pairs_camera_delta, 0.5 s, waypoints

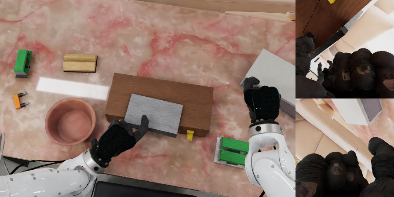R 319 -19 842, 5 -19 98, -8 98 19, 39, tips 5 -122 201, 4 -173 200, 8 -122 129, 21 -120 123, 31 -118 111. L -34 79 889, 62 -28 73, 39 -71 -59, 53, tips -21 112 192, -18 179 196, -1 122 126, 9 123 120, 18 125 100. Camera 957, 0 -38 -93

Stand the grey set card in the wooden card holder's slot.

R: position x=+0 y=+0 z=+0 grip=-1 index index_x=+0 index_y=+0 index_z=+0 | L: position x=+26 y=-29 z=+6 rotation rx=+0.1 ry=+0.0 rz=-0.2 grip=+2 thumb thumb_x=+0 thumb_y=+0 thumb_z=+0 index index_x=+0 index_y=+0 index_z=+0
